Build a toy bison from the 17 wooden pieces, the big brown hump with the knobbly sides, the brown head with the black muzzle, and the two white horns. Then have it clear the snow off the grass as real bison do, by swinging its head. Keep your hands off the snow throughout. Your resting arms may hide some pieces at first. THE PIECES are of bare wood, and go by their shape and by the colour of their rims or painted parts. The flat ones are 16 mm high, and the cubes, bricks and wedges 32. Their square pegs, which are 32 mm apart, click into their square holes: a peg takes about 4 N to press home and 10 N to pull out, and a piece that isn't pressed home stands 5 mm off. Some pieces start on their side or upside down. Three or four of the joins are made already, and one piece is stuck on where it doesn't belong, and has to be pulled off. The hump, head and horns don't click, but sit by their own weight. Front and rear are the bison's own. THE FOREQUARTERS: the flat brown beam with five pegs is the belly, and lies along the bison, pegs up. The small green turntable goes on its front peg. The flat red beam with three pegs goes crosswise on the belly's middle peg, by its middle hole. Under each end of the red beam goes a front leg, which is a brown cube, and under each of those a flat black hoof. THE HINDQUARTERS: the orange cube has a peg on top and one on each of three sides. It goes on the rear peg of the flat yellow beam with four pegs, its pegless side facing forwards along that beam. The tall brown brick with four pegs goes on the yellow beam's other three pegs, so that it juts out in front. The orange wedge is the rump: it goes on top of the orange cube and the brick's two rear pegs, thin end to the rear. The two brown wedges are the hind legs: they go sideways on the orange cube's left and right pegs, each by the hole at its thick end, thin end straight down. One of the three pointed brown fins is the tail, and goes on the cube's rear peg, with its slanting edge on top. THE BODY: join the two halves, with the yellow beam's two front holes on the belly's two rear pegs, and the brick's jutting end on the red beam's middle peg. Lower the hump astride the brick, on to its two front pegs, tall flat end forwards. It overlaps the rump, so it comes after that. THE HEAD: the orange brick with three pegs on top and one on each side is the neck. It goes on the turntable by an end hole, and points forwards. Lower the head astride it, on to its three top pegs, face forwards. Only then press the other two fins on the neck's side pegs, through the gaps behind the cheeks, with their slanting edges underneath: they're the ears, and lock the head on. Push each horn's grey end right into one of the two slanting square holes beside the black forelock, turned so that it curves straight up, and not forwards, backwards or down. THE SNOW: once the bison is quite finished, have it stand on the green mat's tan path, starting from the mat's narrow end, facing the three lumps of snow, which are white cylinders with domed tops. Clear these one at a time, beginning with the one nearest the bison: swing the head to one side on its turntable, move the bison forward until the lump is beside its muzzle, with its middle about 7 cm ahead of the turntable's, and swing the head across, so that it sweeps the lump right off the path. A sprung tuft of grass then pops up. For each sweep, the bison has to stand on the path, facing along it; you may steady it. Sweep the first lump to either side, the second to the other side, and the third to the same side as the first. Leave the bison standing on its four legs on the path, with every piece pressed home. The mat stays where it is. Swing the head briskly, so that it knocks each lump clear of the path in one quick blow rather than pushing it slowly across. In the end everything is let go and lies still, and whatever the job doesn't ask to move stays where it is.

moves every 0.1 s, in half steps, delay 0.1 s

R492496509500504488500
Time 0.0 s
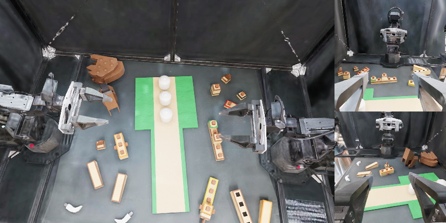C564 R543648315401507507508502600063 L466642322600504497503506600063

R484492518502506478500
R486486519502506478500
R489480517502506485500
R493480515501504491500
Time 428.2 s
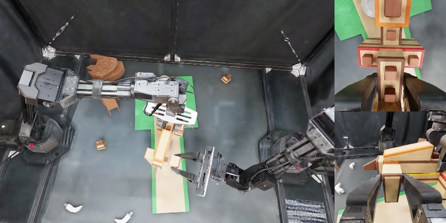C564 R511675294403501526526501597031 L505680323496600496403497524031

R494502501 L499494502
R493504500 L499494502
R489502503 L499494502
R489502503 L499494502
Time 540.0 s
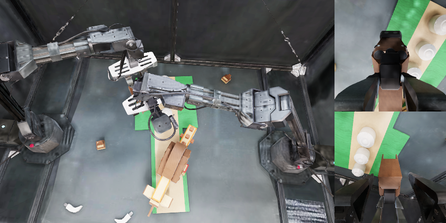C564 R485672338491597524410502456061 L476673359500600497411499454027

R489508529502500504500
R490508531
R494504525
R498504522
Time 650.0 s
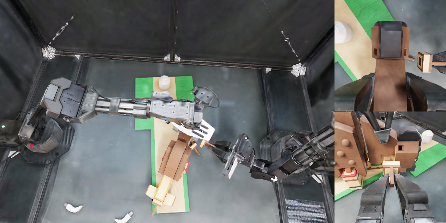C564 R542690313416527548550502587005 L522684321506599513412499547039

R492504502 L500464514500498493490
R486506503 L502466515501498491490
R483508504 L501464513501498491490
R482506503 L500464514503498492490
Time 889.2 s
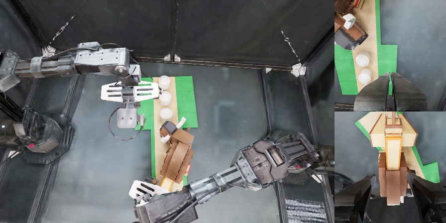C564 R503674272516592535411499545055 L482658327500600504600499509000

R494522510502500497500
R495520511502500497500
R496520510502500497500
R496520510
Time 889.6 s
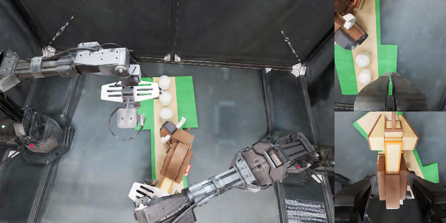C564 R503677272517591538410499544055 L482658327500600504600499509000

R496520507502498497500
R495512508
R496506507
R496500507
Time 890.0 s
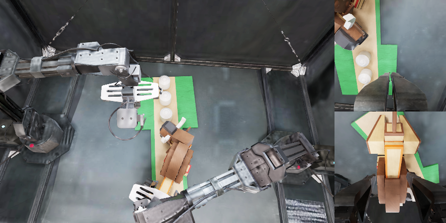C564 R503680273518590540410499544055 L482658327500600504600499509000

R496500507
R495502508
R496500507
R496500507
R496498507
R496502507
R496500507
R495500508
R496498507
R496500507
R496500507
R496512510
R497526512
R496528514
R496516514495502504500
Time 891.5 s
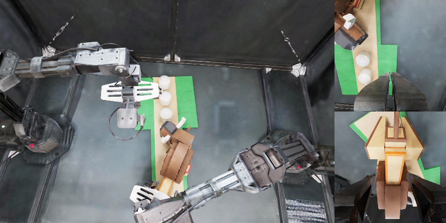C564 R503685273520589541410500543055 L482658327500600504600499509000

R496506514494504506500
R495496516494502506500
R495494516494502506500
R496496514495502504500
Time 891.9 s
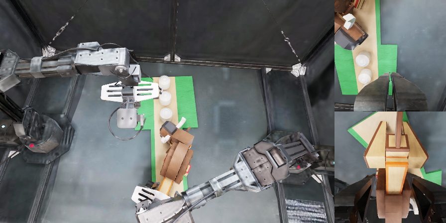C564 R504689273519589541410500543055 L482658327500600504600499509000

R495498516497504505500
R495498516495504504500
R495496516495502504500
R493490515495502504489
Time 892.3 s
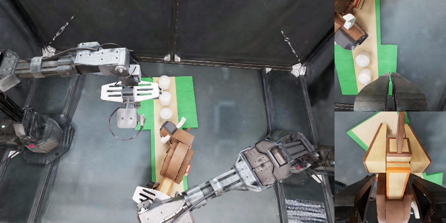C564 R504692273519589541410500543055 L482658327500600504600499509000

R493484515495504504489
R493484515495504504494
R492484516497504505500
R493484515497504505500
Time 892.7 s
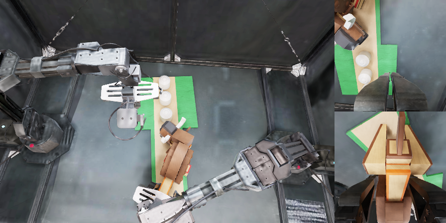C564 R504692273519589541410500543045 L482658327500600504600499509000

R493484515495504504500
R495484516495502504460
R494484517495504504460
R496484514496502502469
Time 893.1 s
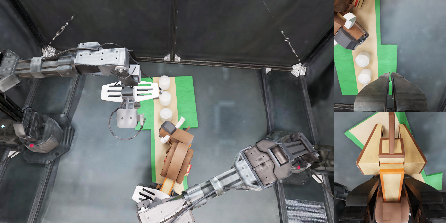C564 R504692274518590540410499543032 L482658327500600504600499509000

R495484511496502502470
R495484511496502502470
R496486514
R495484511
R496484514
R496484514
R496484514
R496484514
R495484511
R495486511
R496488510
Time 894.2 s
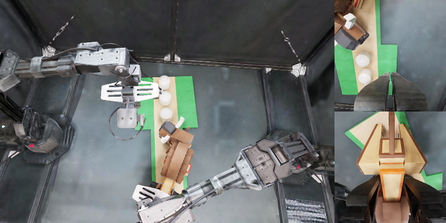C564 R504692274518590540410499543031 L482658327500600504600499509000

R496488510
R496488510
R496488510
R496488510
R496488510
R496488510
R496488510
R496488510
R496488510
R497488508
R499492506
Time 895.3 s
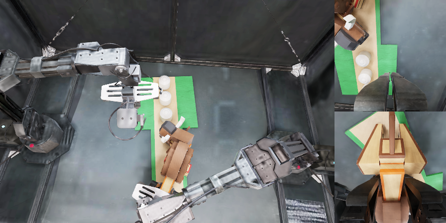C564 R503691274519590538410500544031 L482658327500600504600499509000

R498494503
R499496502
R499496502
R498496503
R498496503
R498496503
R498496503
R498496503
R498496503
hold
R498496503
hold
R498496503
hold
R504498500500492500490
R510500499500482500490
